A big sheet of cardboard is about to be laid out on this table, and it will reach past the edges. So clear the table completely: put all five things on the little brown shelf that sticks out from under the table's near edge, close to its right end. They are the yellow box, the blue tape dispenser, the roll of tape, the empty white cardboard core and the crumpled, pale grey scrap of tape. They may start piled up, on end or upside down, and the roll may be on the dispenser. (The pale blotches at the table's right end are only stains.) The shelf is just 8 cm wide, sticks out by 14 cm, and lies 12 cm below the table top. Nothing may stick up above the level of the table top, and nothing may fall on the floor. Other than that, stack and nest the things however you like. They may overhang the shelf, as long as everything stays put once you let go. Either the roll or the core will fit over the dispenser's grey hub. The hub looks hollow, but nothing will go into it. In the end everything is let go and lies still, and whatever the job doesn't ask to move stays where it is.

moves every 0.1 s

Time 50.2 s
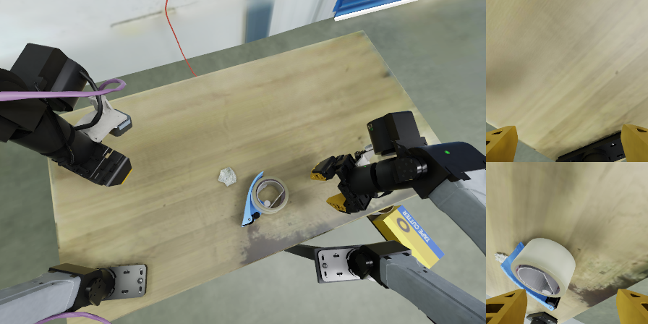C572 R549629279455589502562532428061 L434611286502600500590498456070

R471500504509490492500
R471499504510490492500
R468498505510489493500
R465497506511489493500
R465495509511489494500
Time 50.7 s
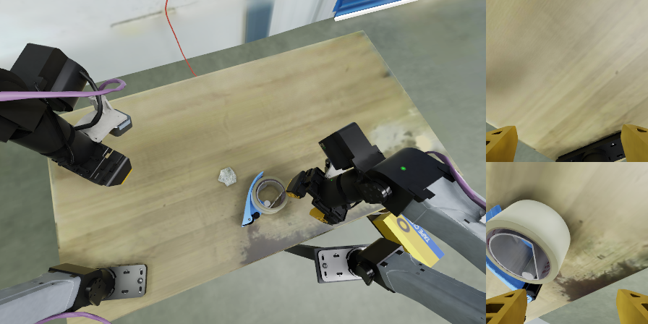C572 R536631270465593492579526445061 L434611286502600500590498456070

R461492511512489495500
R458491512512488496500
R459492511512489497500
R460493511511489498500
R464493511511491499500
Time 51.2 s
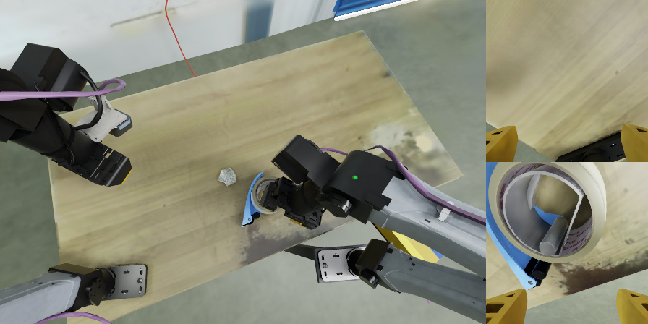C572 R523631265473596489591521463061 L434611286502600500590498456070

R465492512510492500500
R469493512510493500500
R472493513510495501500
R479494515509497501500
R481494515508498502500
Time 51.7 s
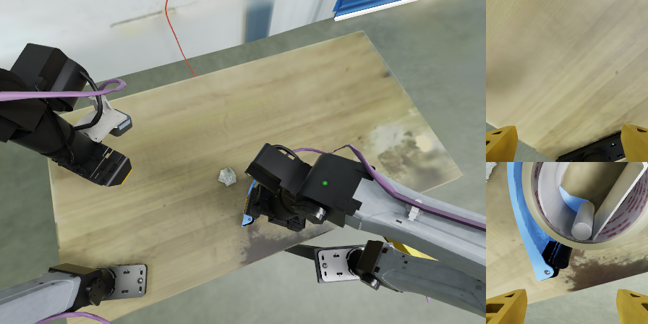C572 R516631264477597488594519473061 L434611286502600500590498456070

R481494515508498502500
R480494513508498502500
R479494512508497502500
R479494513508497502500
R479494513508498502500
